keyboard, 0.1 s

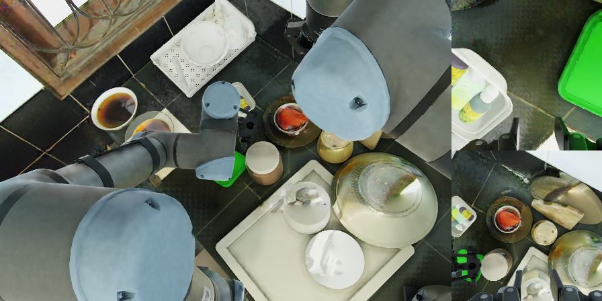R 76 472 376, 1 99 17, 95 5 -31, 32. L -201 815 460, -26 92 31, -34 21 -92, 40. Camera 887, -19 89 42, 98 21 0

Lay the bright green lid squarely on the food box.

R> a14 f22 w4 k1 e1 x1 L> a5 f2 s18 q8 l4 x1
